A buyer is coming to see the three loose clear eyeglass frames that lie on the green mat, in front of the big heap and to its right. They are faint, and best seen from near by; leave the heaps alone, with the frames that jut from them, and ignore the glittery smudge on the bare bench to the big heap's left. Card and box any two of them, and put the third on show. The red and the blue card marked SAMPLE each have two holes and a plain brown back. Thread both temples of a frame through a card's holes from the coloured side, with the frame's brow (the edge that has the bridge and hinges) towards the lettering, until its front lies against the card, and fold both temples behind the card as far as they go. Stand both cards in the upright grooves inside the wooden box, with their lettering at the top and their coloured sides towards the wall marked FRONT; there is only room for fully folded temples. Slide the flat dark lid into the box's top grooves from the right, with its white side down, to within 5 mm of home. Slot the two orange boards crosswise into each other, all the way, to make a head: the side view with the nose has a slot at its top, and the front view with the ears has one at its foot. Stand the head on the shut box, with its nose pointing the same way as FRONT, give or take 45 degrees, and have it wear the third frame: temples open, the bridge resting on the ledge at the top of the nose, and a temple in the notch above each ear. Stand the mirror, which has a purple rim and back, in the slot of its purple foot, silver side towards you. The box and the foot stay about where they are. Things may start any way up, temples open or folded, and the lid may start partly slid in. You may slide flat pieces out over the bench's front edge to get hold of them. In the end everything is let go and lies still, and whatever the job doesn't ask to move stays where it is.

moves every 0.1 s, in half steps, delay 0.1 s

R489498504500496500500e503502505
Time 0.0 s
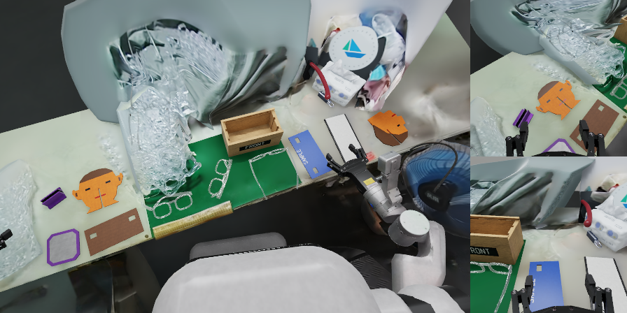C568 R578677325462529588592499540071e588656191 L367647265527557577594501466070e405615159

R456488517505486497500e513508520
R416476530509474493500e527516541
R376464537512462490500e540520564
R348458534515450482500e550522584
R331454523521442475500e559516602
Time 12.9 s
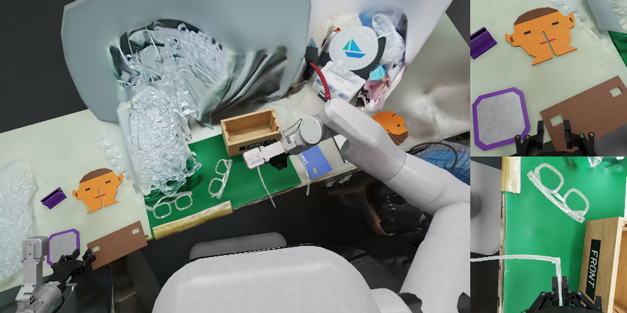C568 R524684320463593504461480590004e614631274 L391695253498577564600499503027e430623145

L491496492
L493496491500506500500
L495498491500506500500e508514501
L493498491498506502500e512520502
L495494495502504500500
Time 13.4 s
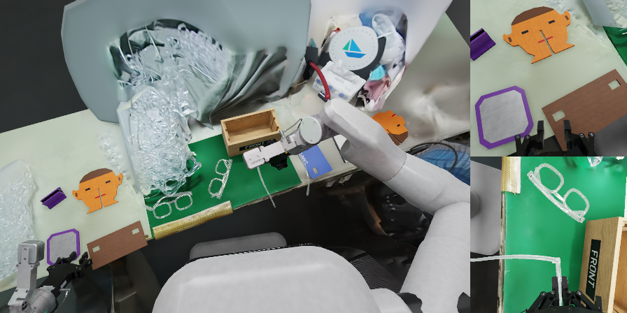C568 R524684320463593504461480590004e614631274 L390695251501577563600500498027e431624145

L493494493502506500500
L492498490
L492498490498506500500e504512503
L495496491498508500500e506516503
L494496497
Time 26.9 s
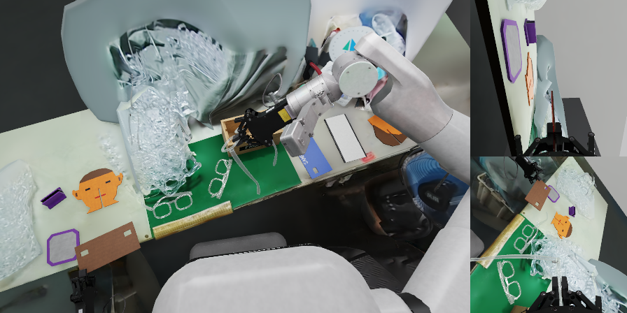C568 R499628310421556475441439552004e615606282 L396693242476500597499400500003e449633145

R485470495503490509498
R485470493503490509498e490482510
R489478496501494506498e495480507
R490478496503494507498
R489474496503492509498
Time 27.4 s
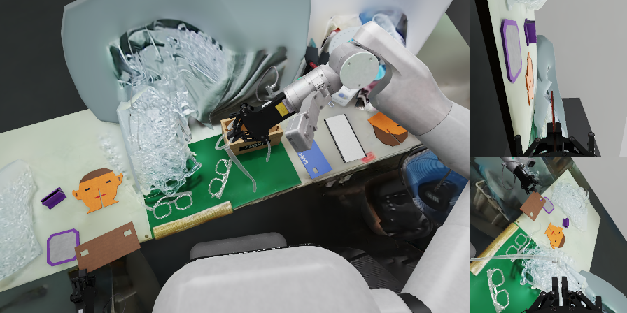C568 R497621309419551471441434547004e613604284 L396693242476500597499400500003e449633145

R485470495503492509498
R485470495503492509498
R485470493501490508498
R487472494501490508498e488482510
R489478496503492507498e493478507
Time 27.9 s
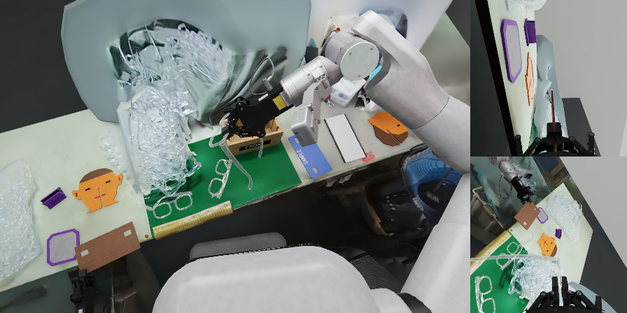C568 R494614308418545465443429542004e611603286 L396693242476500597499400500003e449633145

R494490499 L510494504502502502499
R496494499 L519488509503504505499
L525484510505504505499
L525484508505504505499
L525486508503504505499
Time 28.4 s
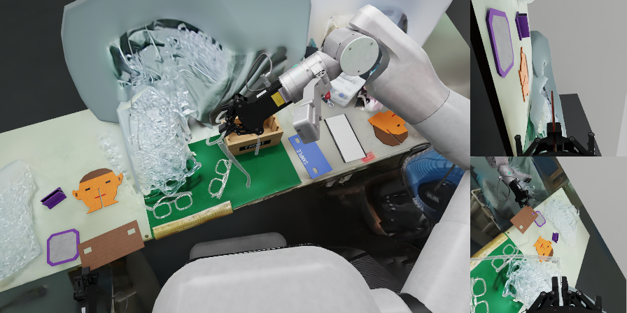C568 R493613308418545464444428540004e610600287 L400690244479496598503400497003e450632145

Re502484498 L525486508503504505499
Re503482496 L525484508505504505499
L523486508506502503499
L523486510506502503499
L525484510505504505499e498494498
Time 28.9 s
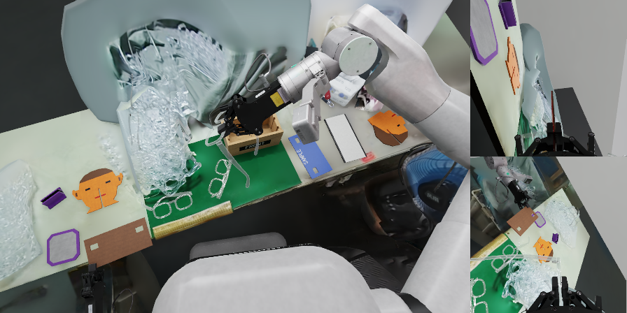C568 R493612308418544464443428540004e610599287 L406687246483491598507401492003e451632144

L525484510505504505499e496492497
L525486508503504505499
Re503482496 L525484508503504505499
Re503482496 L525484508503504505499
L525484510505504505499
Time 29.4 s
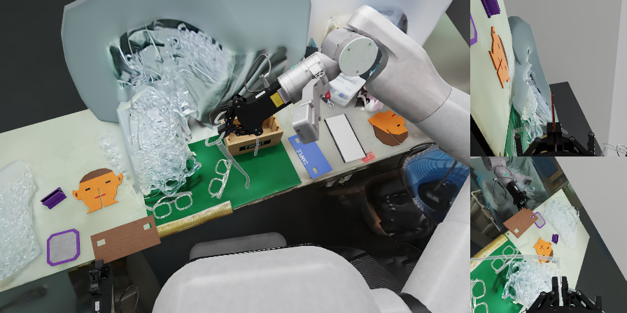C568 R493613308418545464443428540004e611598287 L412683249487487598511401489003e452631144

L523486510505504505499
L523486510505502505499
L523484510505502505499
L525482510506504503499e496496497
L523482510506504503499e492494499
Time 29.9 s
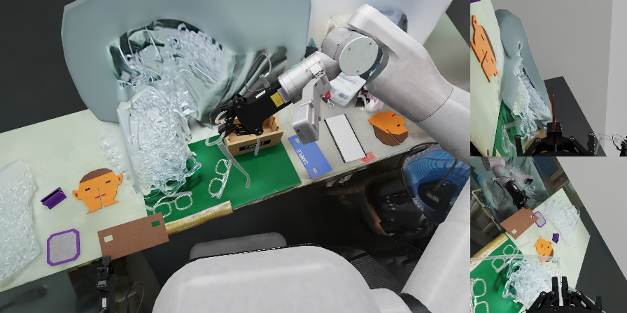C568 R493613308418545464443428540004e611596286 L417679251490482598515403484003e453631144

Re503486496 L525484510503504505499
Re503484496 L525486510503504505499
L525484508505504505499
L523484508505504505499
L523484510505504505499
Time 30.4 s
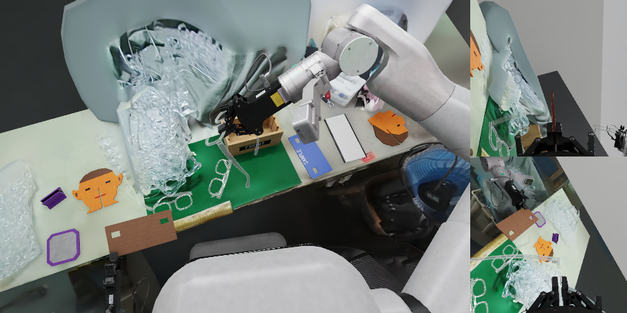C568 R493613308418544464443428540004e611595286 L423675253495478597519404479003e452630144

L523484510505504505499
L525484510505502505499
L525484510505502505499e492496499
L525484510506504503499e488496500
L525484510504506503499
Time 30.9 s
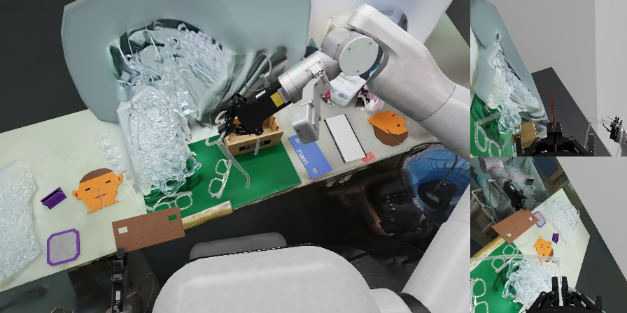C568 R493613308418545464443428540004e611594286 L429671256499474597522406475003e452630144

Re503486496 L525484510503504505499
Re503486496 L523484510505504505499
L523486510505504505499
L523484510505504505499
L523482510505502505499
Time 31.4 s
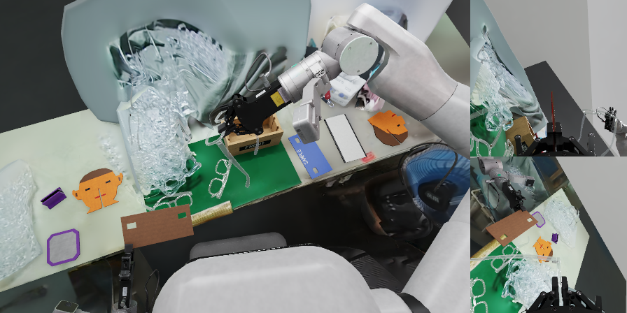C568 R493612308418544464444428540004e611593286 L435667258505470595525408470003e451630144

L523482510505502505499e490498500
L524484512505504505499e486500500
L527486511503506505499
L525484510503504505499
L523484510506504503499
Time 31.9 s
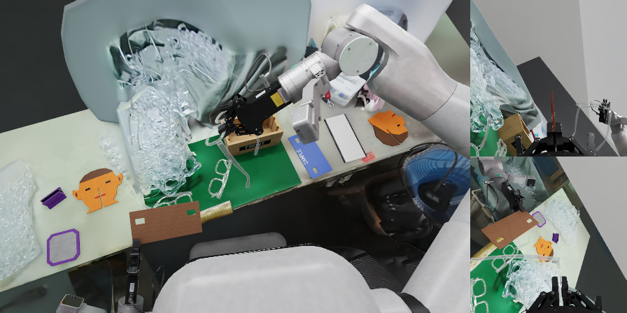C568 R493613308418545464443428540004e611593286 L441663261509467594529411466003e450630144

L523486510505504505499
L523484510505504505499
Re500488498 L523484510507504505499
Re501488496 L525484510507502505499e487506504
L525484510507502505499e485506504
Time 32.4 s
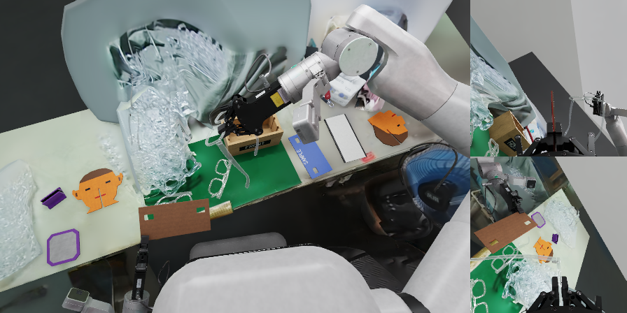C568 R493613308418544464443428540004e611592286 L447659263513462592532414460003e450631144

L527484511505506505499
L524484512505506507499
L521486510505504507499
L523486508507504505499
L525486508507504507499
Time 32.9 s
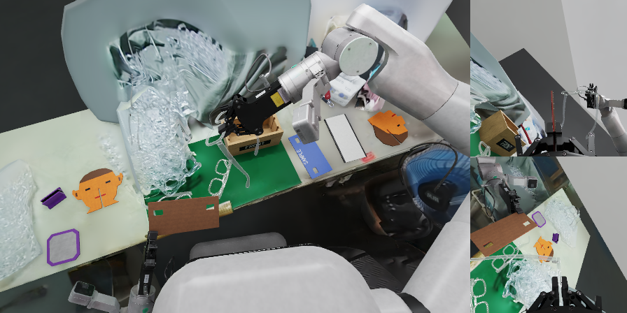C568 R493613308418545464443428540004e611591286 L453656265520459589534418455003e448633145

L525484510509504508499
L525484510509504508499
L525484508509504508499
L525484508509504508499e483512507
L519488507507504505499e479510506
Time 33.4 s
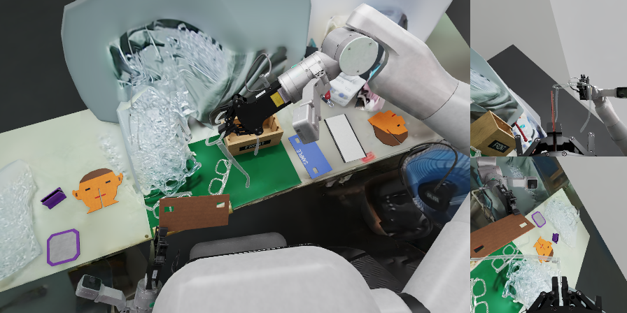C568 R493613308418544464443428540004e611591286 L460652267526454585538424448003e447636147

L523490506507504507499
L525488506508504510499
Re500488498 L525486508511504508499
Re500488498 L525486508511504508499
L527488507510506510499e479518515
